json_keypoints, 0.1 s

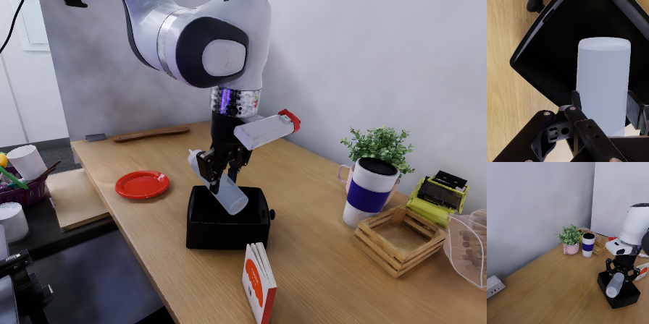R 549 82 103, 1 8 -100, -100 -10 -2, 48. Camera 246 -275 399, 63 63 -45, 74 -67 9
{"arm": {"points": [548.4, 71.4, 222.9, 583.1, 84.8, 103.9, 515.5, 78.3, 102.8]}}

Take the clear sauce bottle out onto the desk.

{"arm": {"points": [553.1, 105.9, 269.9, 568.9, 100.2, 150.2, 540.9, 96.3, 150.0]}}
